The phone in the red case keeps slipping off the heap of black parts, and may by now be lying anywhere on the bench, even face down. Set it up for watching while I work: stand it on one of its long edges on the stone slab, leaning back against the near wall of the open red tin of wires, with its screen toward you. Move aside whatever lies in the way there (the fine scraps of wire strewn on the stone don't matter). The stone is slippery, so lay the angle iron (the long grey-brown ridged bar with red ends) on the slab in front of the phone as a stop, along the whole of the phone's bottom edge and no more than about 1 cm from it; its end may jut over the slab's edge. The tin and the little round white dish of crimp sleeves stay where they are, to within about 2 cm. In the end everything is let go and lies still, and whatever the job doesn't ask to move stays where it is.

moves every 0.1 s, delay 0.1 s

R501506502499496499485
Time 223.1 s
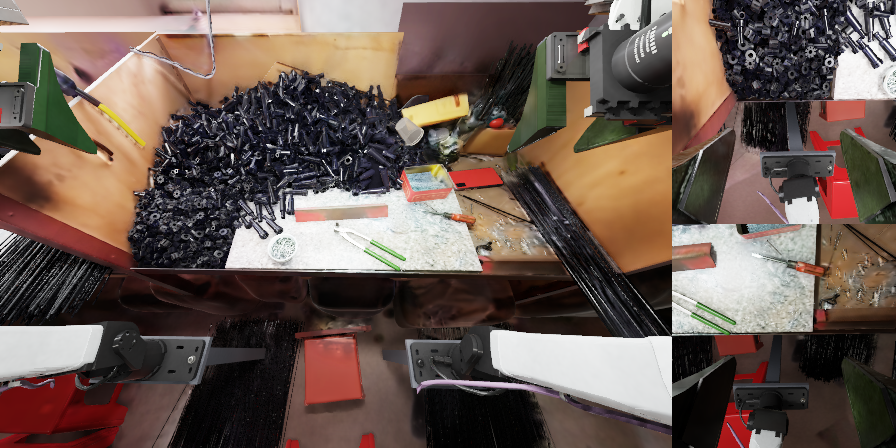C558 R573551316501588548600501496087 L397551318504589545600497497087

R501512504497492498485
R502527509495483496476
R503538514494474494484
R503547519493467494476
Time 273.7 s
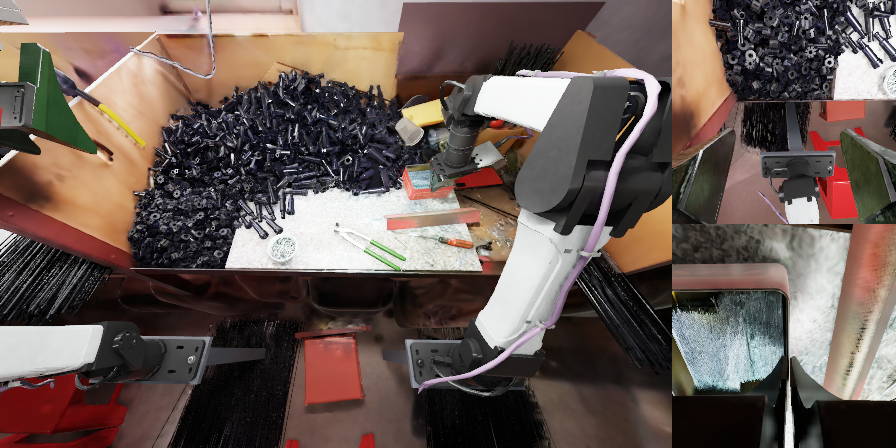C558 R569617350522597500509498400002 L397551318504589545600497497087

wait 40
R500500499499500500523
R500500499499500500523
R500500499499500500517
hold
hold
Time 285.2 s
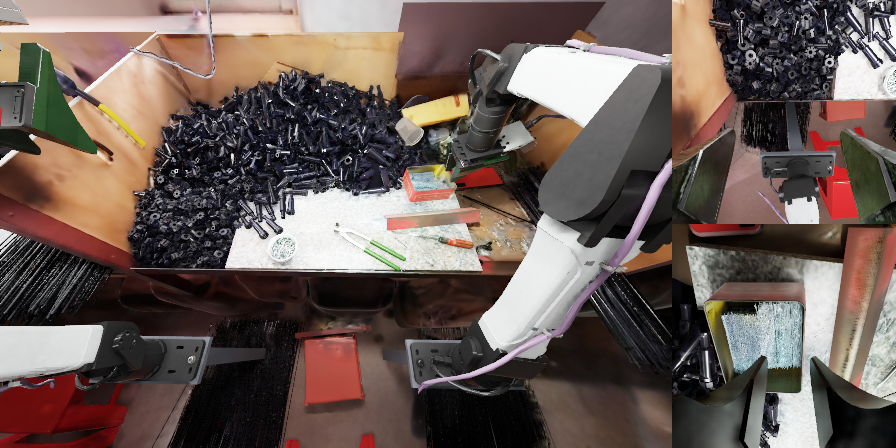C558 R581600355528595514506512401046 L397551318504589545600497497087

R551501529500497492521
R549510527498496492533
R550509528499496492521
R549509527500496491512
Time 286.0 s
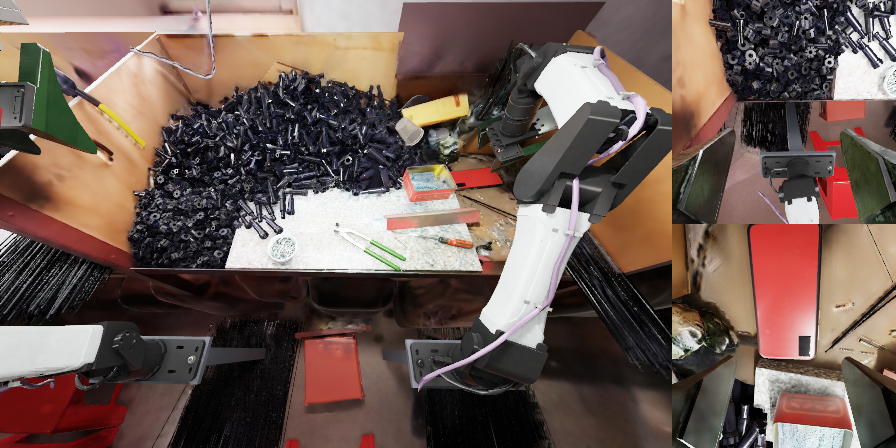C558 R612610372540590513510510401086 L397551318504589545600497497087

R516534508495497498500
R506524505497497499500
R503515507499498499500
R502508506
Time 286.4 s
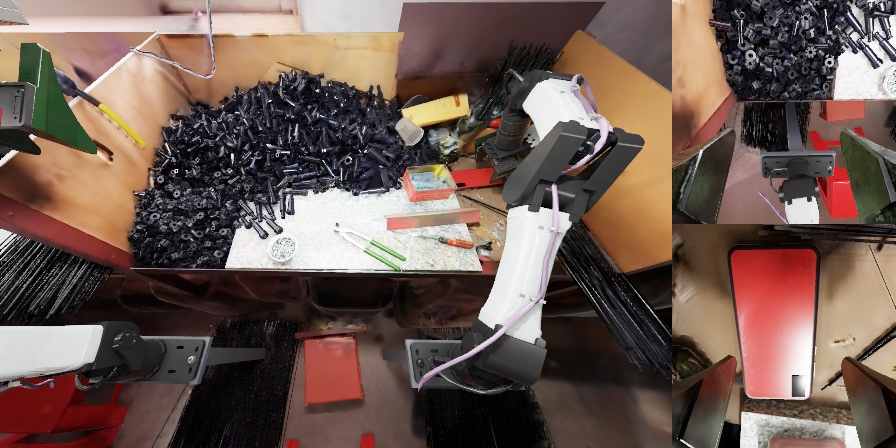C558 R616620371540591508511504401086 L397551318504589545600497497087

R502508506
R502506506
R502505506
R502505506
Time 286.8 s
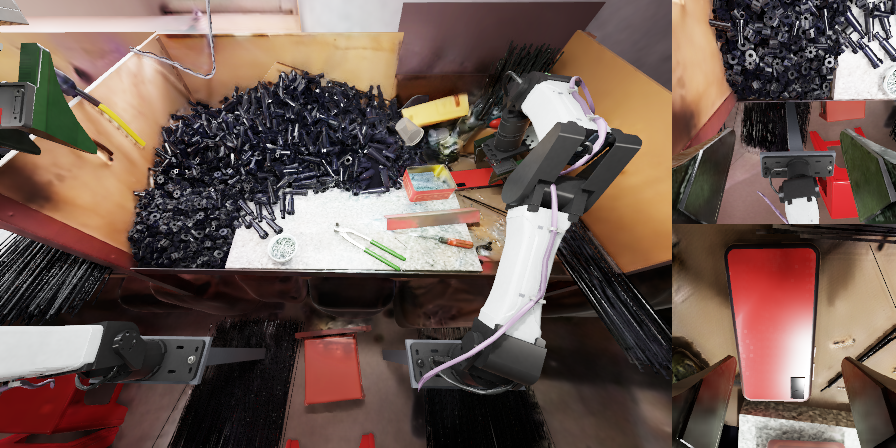C558 R616620371540591508511503401086 L397551318504589545600497497087

R502504506
R502504506
R502504506
R501504505
R501504504
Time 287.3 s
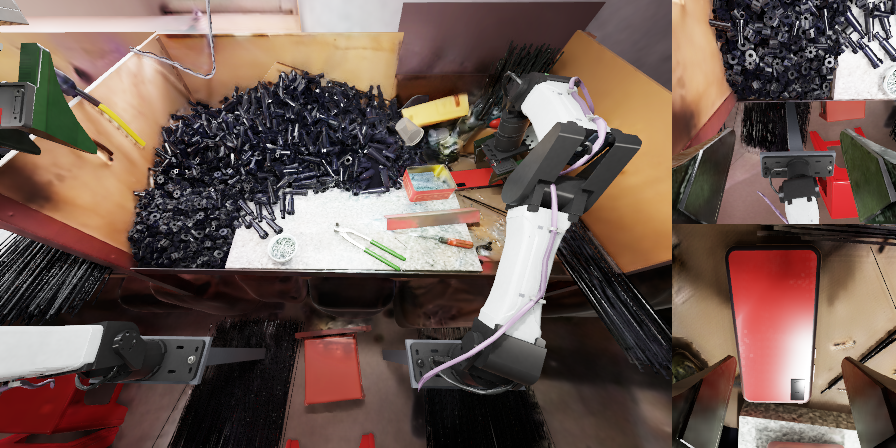C558 R616621372540591508512504401086 L397551318504589545600497497087

R500503503
R499501502
hold
hold
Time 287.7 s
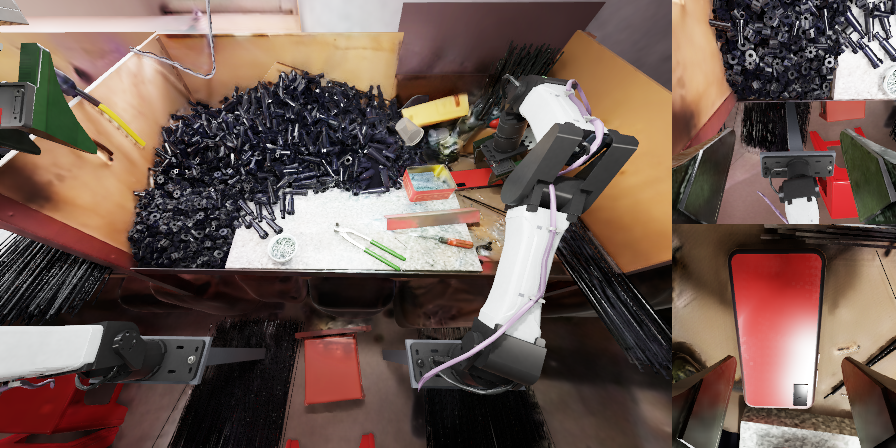C558 R616622372541591508512504401086 L397551318504589545600497497087

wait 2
R500500502499500499500
R499502503499500498500
R498503505500500495500
R495503505499499493500
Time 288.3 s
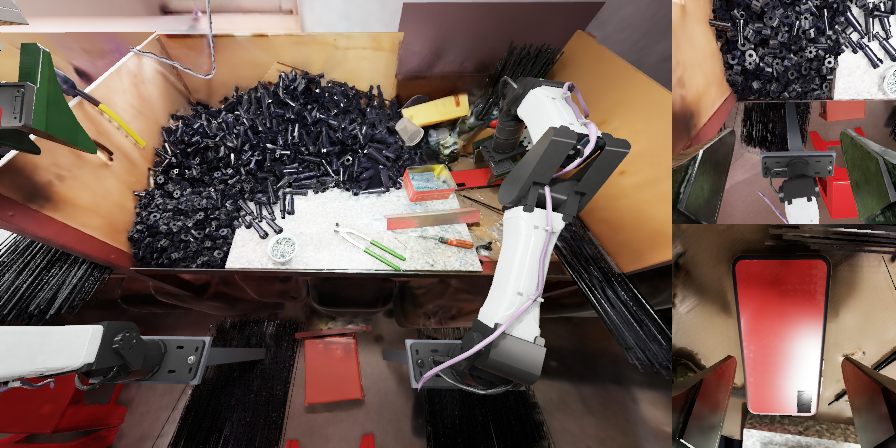C558 R618624373543590508511503401086 L397551318504589545600497497087

R493502508500499492500
R493497512502499492500
R495497510502500493500
R497499506502500495500
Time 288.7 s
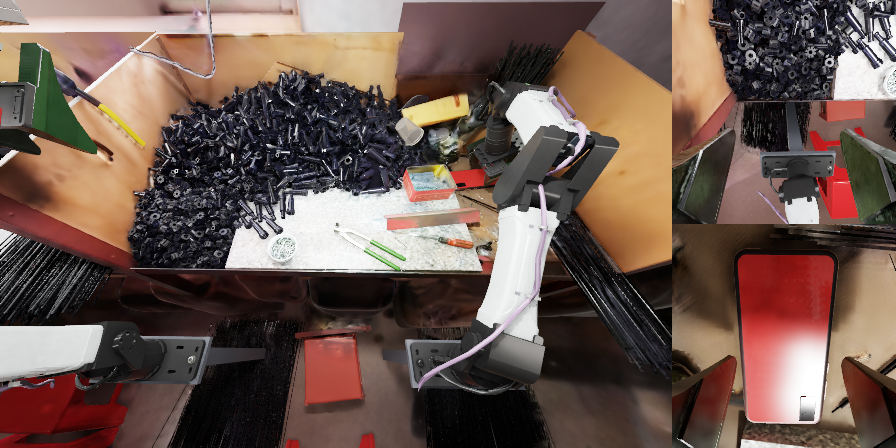C558 R616625374548588508514501401086 L397551318504589545600497497087

R499500503501501497500
R498498502
R498492505503501498500
R498492505503501499500
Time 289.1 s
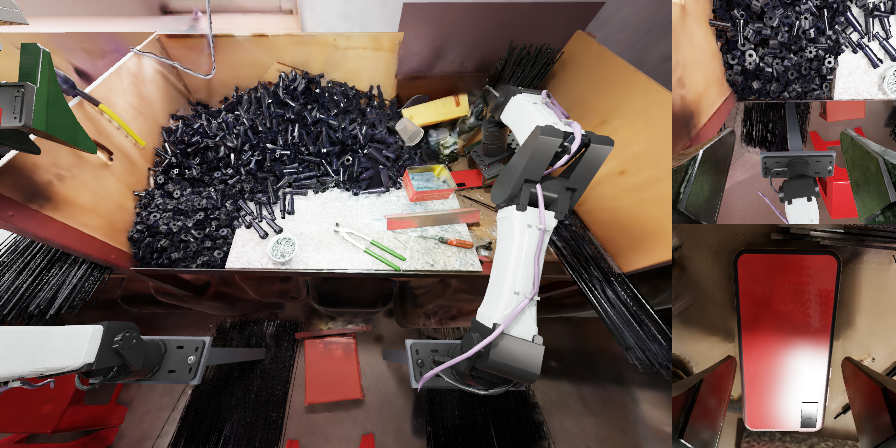C558 R616627374550586507514500401086 L397551318504589545600497497087

R497492505
R497493504
R498493503
R499493503
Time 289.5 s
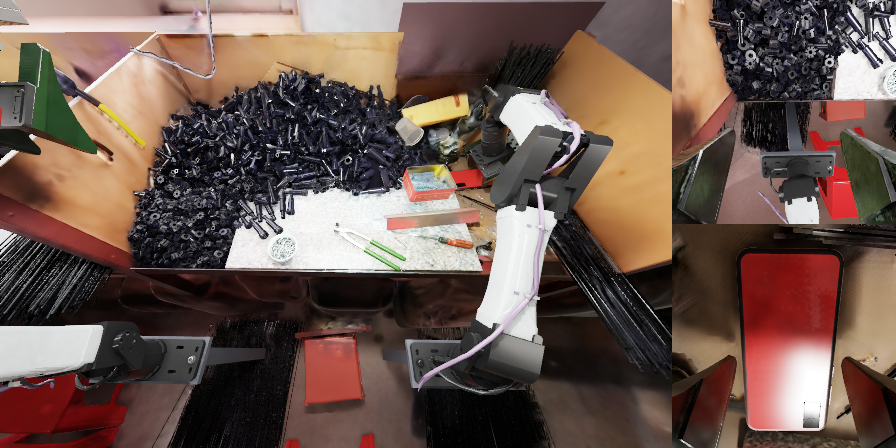C558 R615627375550586507513500401086 L397551318504589545600497497087

R500493502
R501493502
R501494501
R501494501
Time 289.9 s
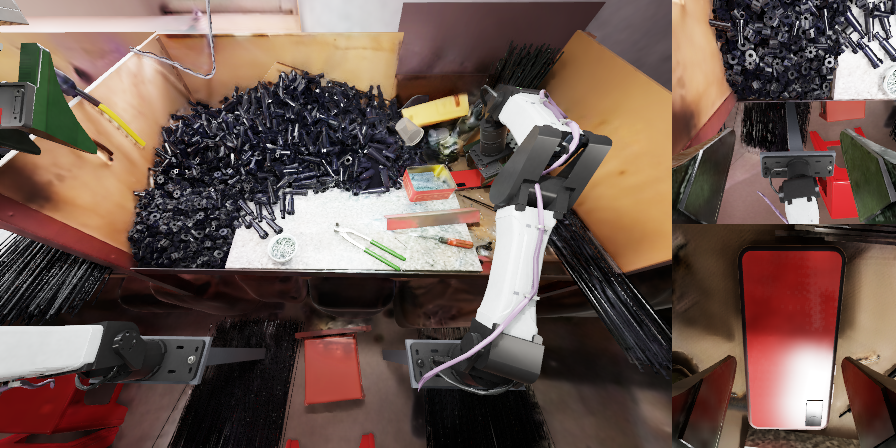C558 R615627375550586507513501401086 L397551318504589545600497497087

R501494501
R501494501
R501494501
R501494501
R501494501
R501494501
R500494501
R501495501
R500496501
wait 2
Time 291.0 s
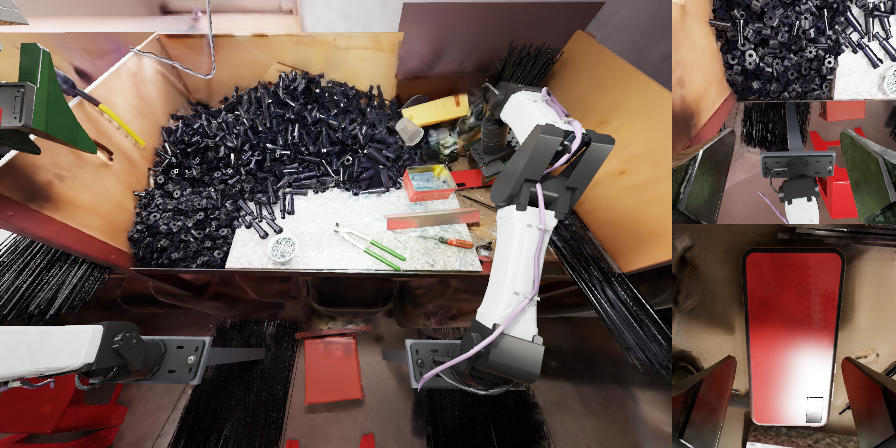C558 R615625375551586508513502401086 L397551318504589545600497497087

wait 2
R500503500
R500505500499499500500
R500508500
R499511499498500500500
R499514498497500501500
R499517497496499501500
R498520495495499501500
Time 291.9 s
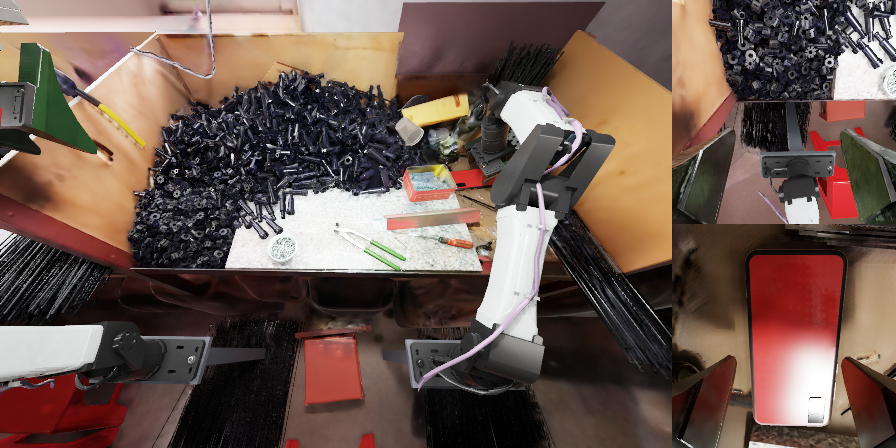C558 R616624377551585510513504401086 L397551318504589545600497497087

R497527492493499502500
R497529492493499502500
R497532491492499502500
R497535490492500502500
R496538489491500503500
R496540489490499503500
R496543488490499503500
R496545487490499503500
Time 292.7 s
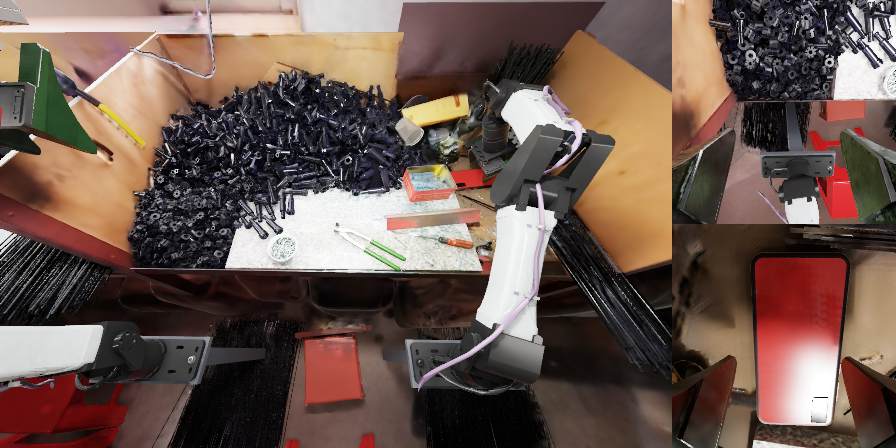C558 R616624377551585510513504401086 L397551318504589545600497497087

R495546486489499503500
R495548485488500503500
R495550485488500503500
R495550485488499504500
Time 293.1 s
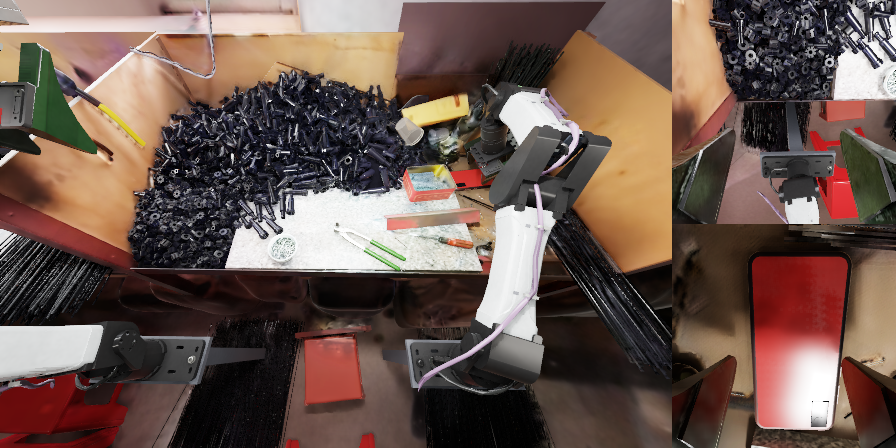C558 R616628377551586508513502401086 L397551318504589545600497497087

R495544486490499503500
R495541486490499503460
R495541486490499503460
R494541485490499504460
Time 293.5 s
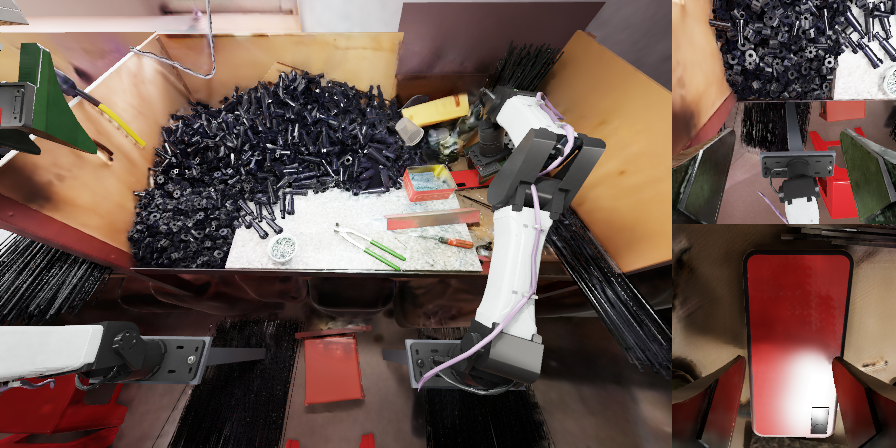C558 R616628376551586508513501401048 L397551318504589545600497497087

R494541485490499504460
R494541485490499504460
R494540487491500504479
R493539489492500505500
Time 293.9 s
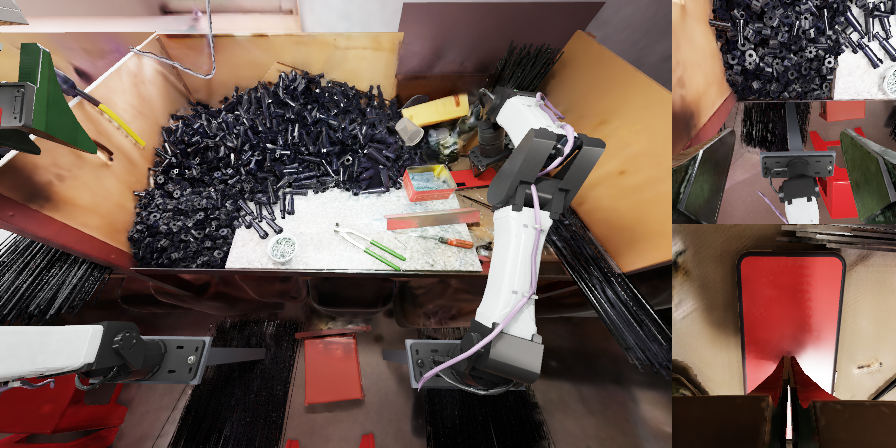C558 R616628376552585506513500401000 L397551318504589545600497497087

R492539489492500505500
R500500500500500500500
hold
R499501499
hold
R500499500
R500496500501500500500
R500494501501500500540
R500492501501500500540
R500492501501500500540
R500492501502500500540
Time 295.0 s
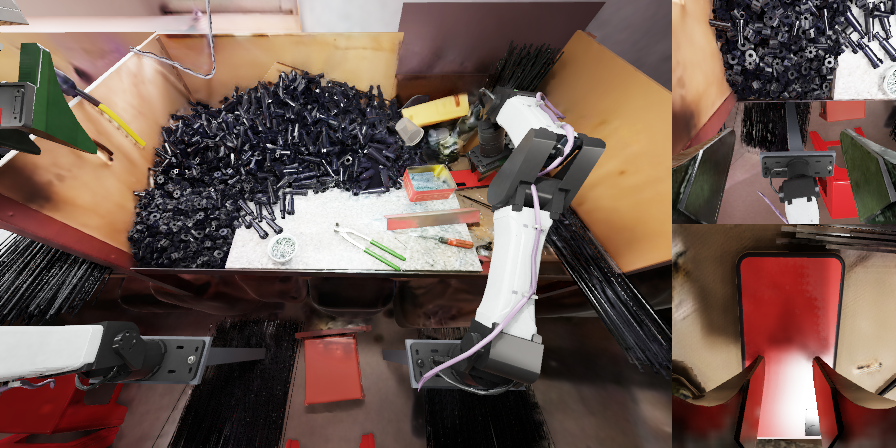C558 R616628376553585507513500401042 L397551318504589545600497497087

R500492502502500500540
R499492501501500500525
R499492501501500500507
R500492501
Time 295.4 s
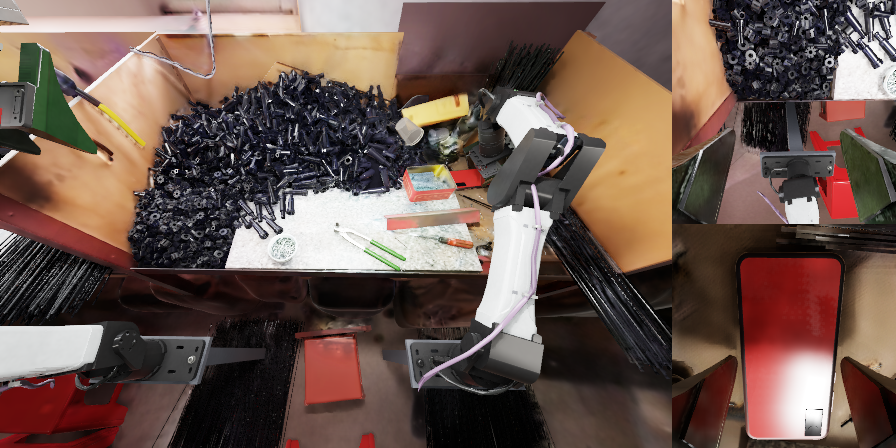C558 R616628376553585507513500401086 L397551318504589545600497497087

R500492502
R500492502
R500492502
R500493502
R500494501
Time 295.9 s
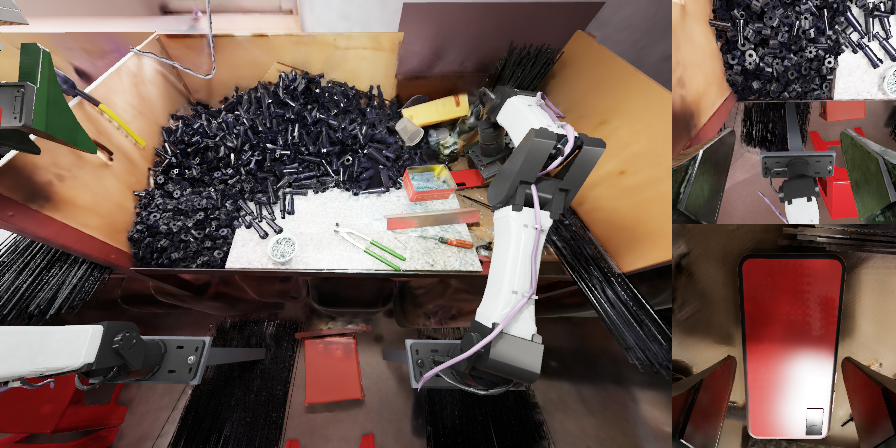C558 R617627376553584507513501401086 L397551318504589545600497497087

R499496500
R499499498
R499499498
R499499498
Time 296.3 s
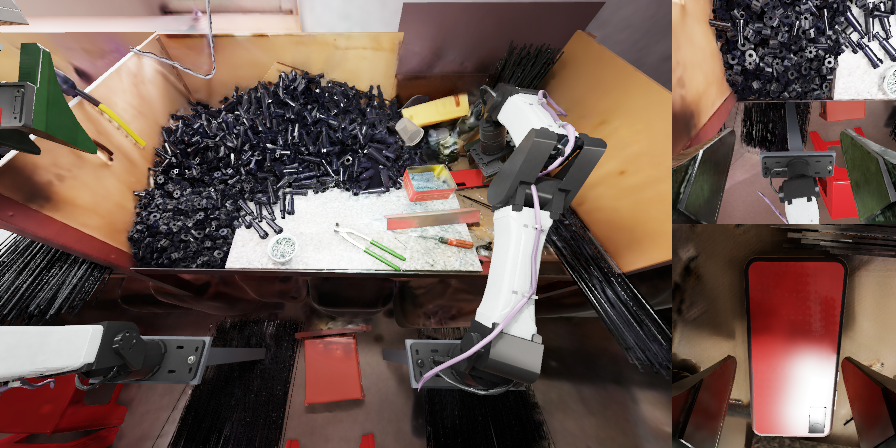C558 R617627376553584508513501401086 L397551318504589545600497497087

hold
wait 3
R499502500
R499505499
R499505499
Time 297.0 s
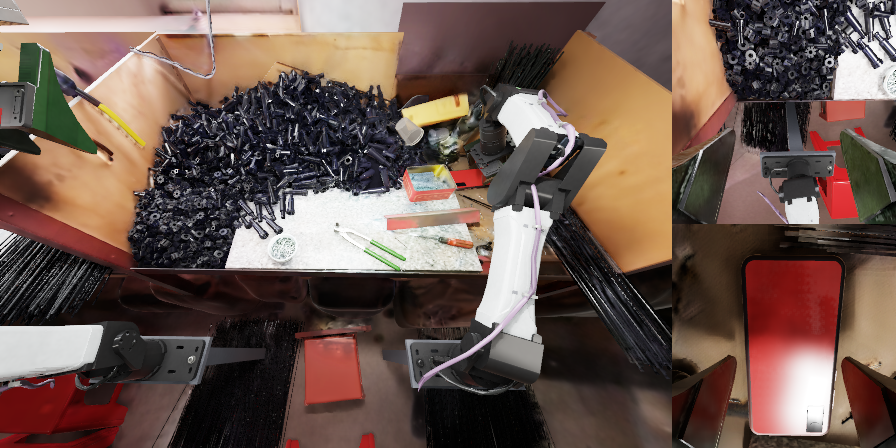C558 R617626376553584507513500401086 L397551318504589545600497497087

R499508499499500501500
R500511501
R500511502
R500514502499500501500
R500517501
R500516501
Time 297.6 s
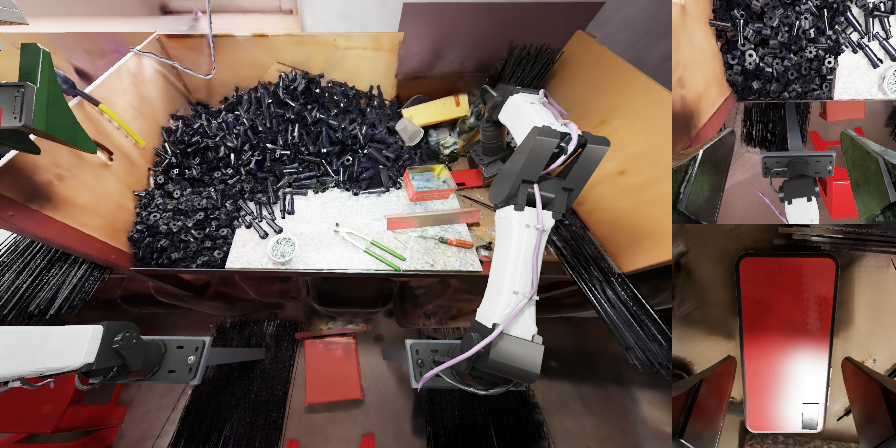C558 R616626375553585507513500401086 L397551318504589545600497497087

R499521499497500501500
R499524498497500501500
R499524499497500501500
R499527498496500502500
R499530497495500502500
R498533496495500502500
R498537494494500502500
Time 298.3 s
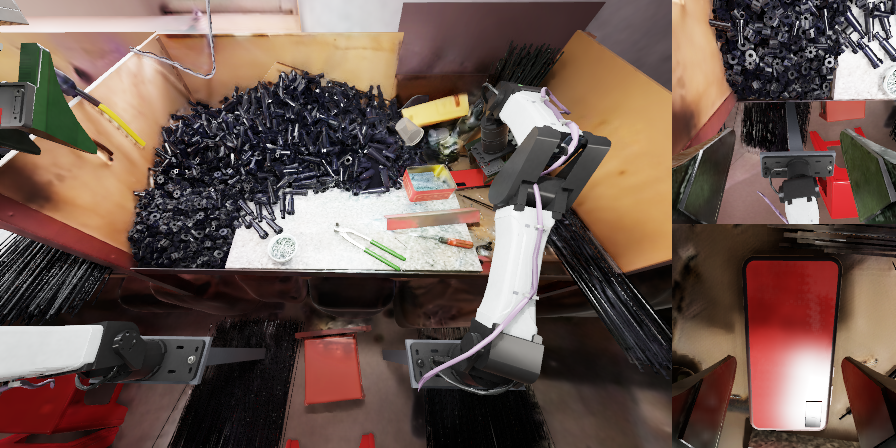C558 R617625376553584508513502401086 L397551318504589545600497497087

R497539493493500502500
R497539493493500503500
R497538493493500502500
R497538493493500502500
R497537493493500502500
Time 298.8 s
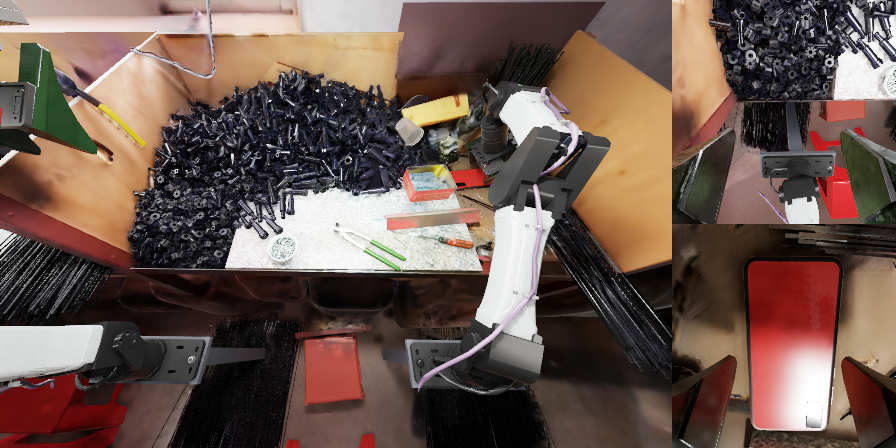C558 R617626376553584508513501401086 L397551318504589545600497497087

R498534494494500502500
R498524496496500502500
R499514498
R500500500500500500500
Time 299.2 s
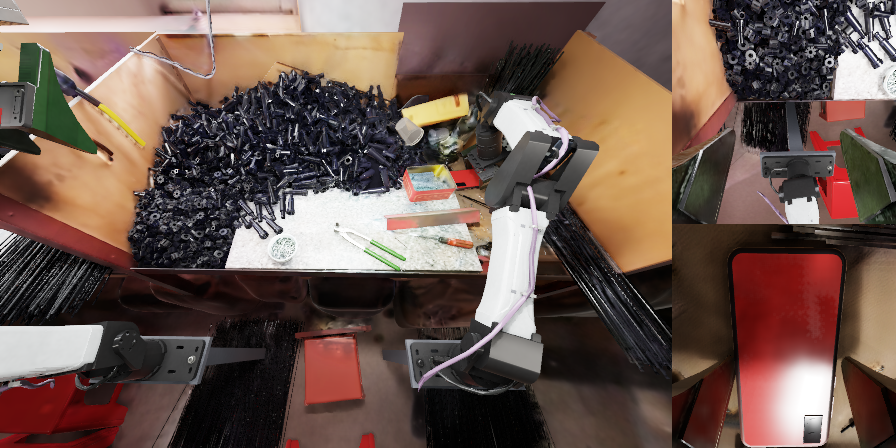C558 R616631375552585505513497401086 L397551318504589545600497497087

hold
R500500500
hold
R500500500500500500460
R500500500500500500460
R500500499500500500460
R500500499500500500460
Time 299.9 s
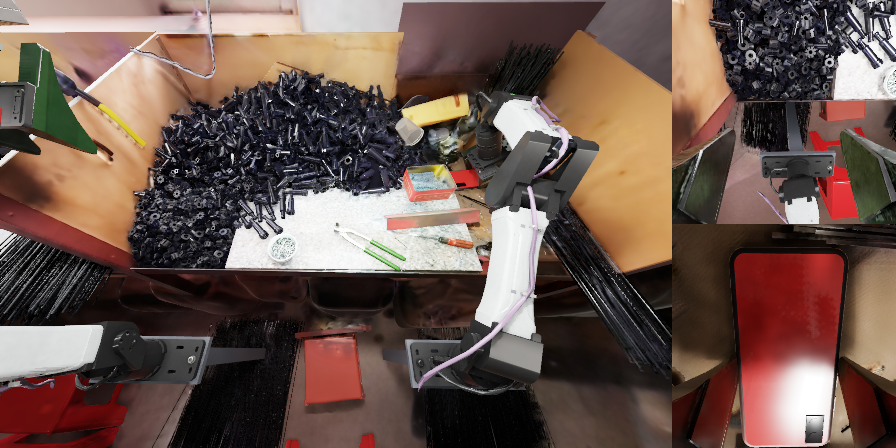C558 R616631375552585505513498401079 L397551318504589545600497497087

R500500499500500500460
hold
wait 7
R500498499 L507501501501504500485
R500495499 L514503502502508501485
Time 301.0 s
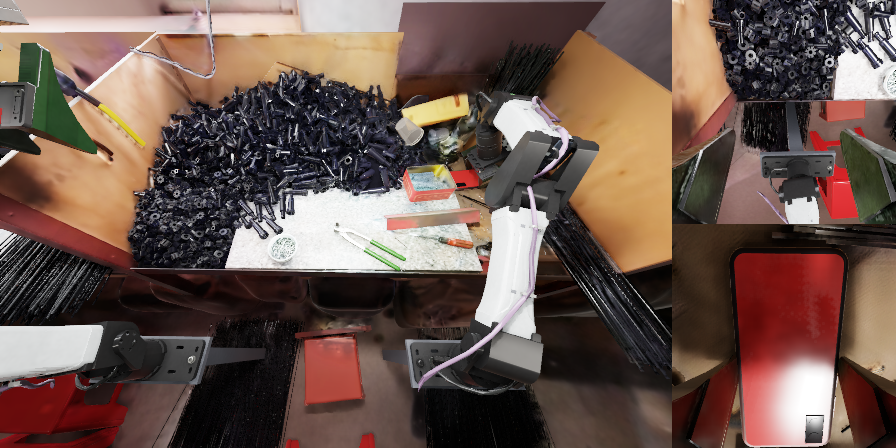C558 R616631375552585505513498401079 L397551318504589545600497497084

R500489501502500499490 L530507503505517502476
R501483501 L544508505509525503484
R501474502504500499490 L552507507513531504475
R501464503506500498490 L554505511517533504484
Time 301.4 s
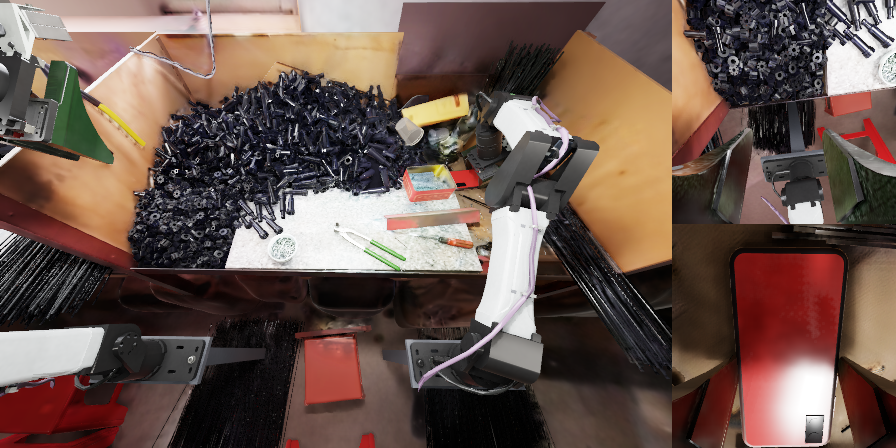C558 R616631375552585505513498401079 L409555317512589544597499476052

R501452503508500498490 L556506513519534504491
R501439504510500497490 L558506515520534504500
R501425507513500496490 L559505516521534504500
R501413507516500495490 L559503517523533504500
